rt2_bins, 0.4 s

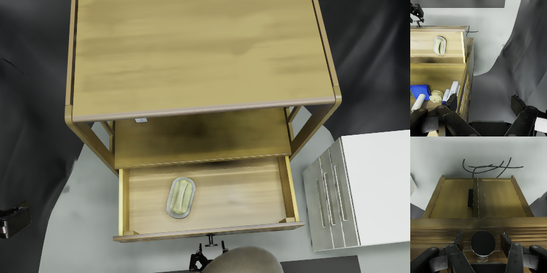R 303 -2 73, 71 1 -70, -1 100 1, 63. L 372 364 574, 46 -1 -89, 1 100 0, 87. Camera 257 24 1170, 34 -3 -94, -8 -100 0

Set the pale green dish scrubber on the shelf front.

0 126 128 174 126 141 128 72 128 128 128 128 128 128 1
